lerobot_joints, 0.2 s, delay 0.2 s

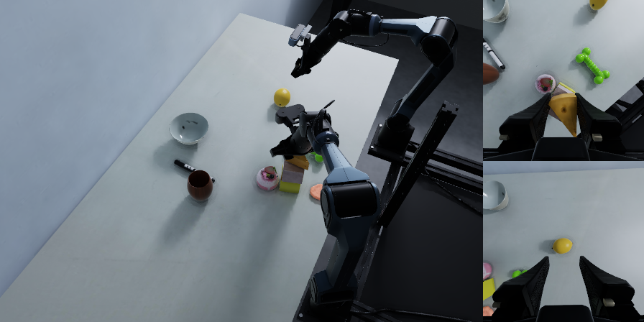R joints -3 83 -60 3 45 -4, 348 -312 175, 47 1 -88, 1 -100 -1, 54. L joints -57 97 -72 5 51 -16, 234 -11 146, 27 -23 -94, -66 -75 0, 43. Camera 37 678 1064, 27 -52 -81, -89 -46 0
{"right_j1.pos": -3.1, "right_j2.pos": 82.6, "right_j3.pos": -60.2, "right_j4.pos": 3.0, "right_j5.pos": 45.5, "right_j6.pos": -4.4, "right_grip.pos": 54, "left_j1.pos": -57.0, "left_j2.pos": 96.7, "left_j3.pos": -72.0, "left_j4.pos": 4.6, "left_j5.pos": 51.4, "left_j6.pos": -16.4, "left_grip.pos": 43}

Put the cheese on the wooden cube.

{"right_j1.pos": -3.1, "right_j2.pos": 82.6, "right_j3.pos": -60.2, "right_j4.pos": 3.0, "right_j5.pos": 45.5, "right_j6.pos": -4.4, "right_grip.pos": 54, "left_j1.pos": -56.4, "left_j2.pos": 96.6, "left_j3.pos": -71.0, "left_j4.pos": 4.1, "left_j5.pos": 50.2, "left_j6.pos": -16.0, "left_grip.pos": 36}
